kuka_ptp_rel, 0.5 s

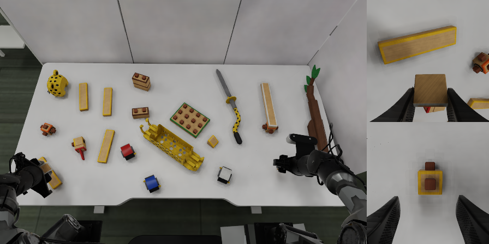R joints -16 80 -29 1 31 -8, 224 -363 74, 24 -2 -97, -14 -99 -1, 58. L joints 48 64 -21 -34 30 -53, 186 426 108, 46 13 -88, 69 58 44, 31. Camera 4 -2 856, 43 -1 -90, 2 -100 2

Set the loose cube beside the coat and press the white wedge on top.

R: GRIP(56.9)
L: PTP_REL {A1 2.88, A2 0.00, A3 0.64, A4 0.97, A5 0.05, A6 -0.28}
L: GRIP(0.0)
